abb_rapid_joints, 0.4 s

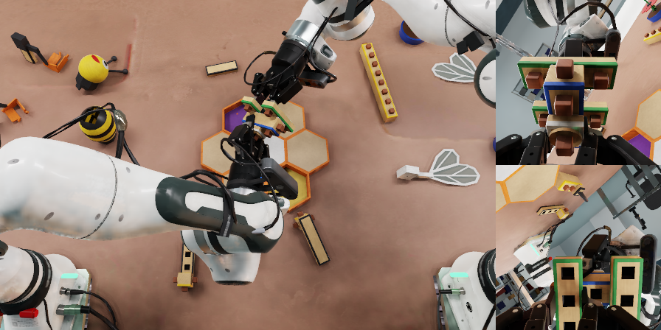R joints 11 50 28 -82 50 86 85, 357 1 230, -85 51 -13, -50 -68 54, 31. L joints -75 17 -8 -132 100 102 -92, 319 14 232, 98 -13 -15, -20 -53 -83, 32. Camera -89 19 1042, 36 1 -93, 0 -100 -2
T_ROB_R: MoveAbsJ [10.6,50.4,28.3,-81.8,50.5,85.7,85.0], vmax, fine, tool0;
T_ROB_R: g_MoveTo 31.5;
T_ROB_L: MoveAbsJ [-75.1,17.4,-7.7,-131.7,100.4,102.1,-91.7], vmax, fine, tool0;
T_ROB_L: g_MoveTo 32.2;

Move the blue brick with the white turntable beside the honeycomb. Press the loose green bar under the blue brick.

T_ROB_R: MoveAbsJ [11.5,50.3,29.0,-83.9,51.8,87.0,85.7], vmax, fine, tool0;
T_ROB_R: g_MoveTo 0.0;
T_ROB_L: MoveAbsJ [-74.2,17.7,-6.8,-129.8,101.9,103.0,-91.0], vmax, fine, tool0;
T_ROB_L: g_MoveTo 0.4;
